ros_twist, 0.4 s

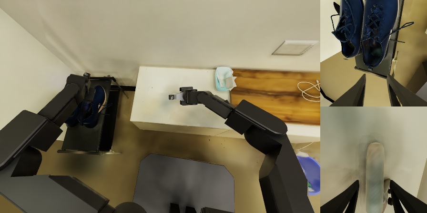R 553 88 37, 41 28 -87, 87 17 46, 50. L 389 583 181, -15 37 -92, 10 -92 -39, 35. Camera 203 122 795, 32 11 -94, 16 -98 -6

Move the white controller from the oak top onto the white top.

right_twist: {linear: {x: -0.071, y: -0.107, z: 0.172}, angular: {x: 0.00, y: 0.01, z: 0.01}}
right_gripper: {position: 0.057}
left_twist: {linear: {x: 0.000, y: 0.000, z: 0.000}, angular: {x: 0.00, y: 0.00, z: 0.00}}
left_gripper: {position: 0.035}
